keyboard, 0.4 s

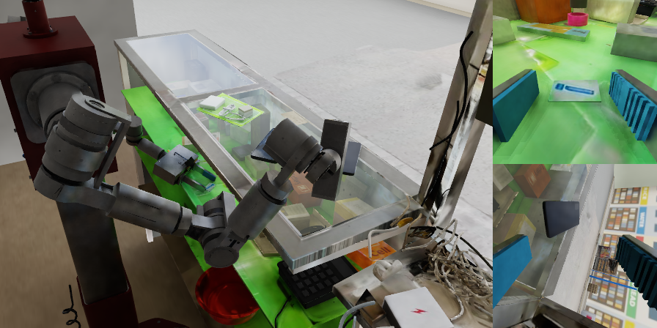R 197 487 817, 29 43 86, 15 -90 40, 73. L -131 826 1200, 85 33 -41, -43 -1 -90, 61. Camera 841, 0 53 85, 100 0 0

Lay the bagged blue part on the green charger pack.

L> d1 f3 s1 x1
